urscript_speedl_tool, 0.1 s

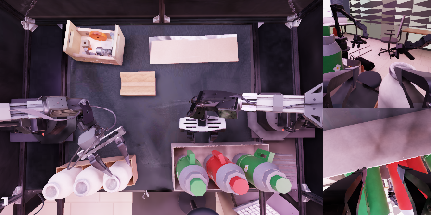R 146 728 -73, 13 79 -59, 99 -16 0, 47. L -136 613 -145, 52 4 -85, -85 -5 -53, 57. Camera 857, 0 100 7, 100 0 0

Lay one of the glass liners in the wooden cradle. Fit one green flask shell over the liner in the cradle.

speedl(in_tool([-0.022, -0.017, -0.010, 0.07, -0.12, -0.07]), a=5) # right
rq_move(47) # right
speedl(in_tool([-0.003, 0.027, 0.006, -0.14, 0.03, 0.05]), a=5) # left
rq_move(2) # left
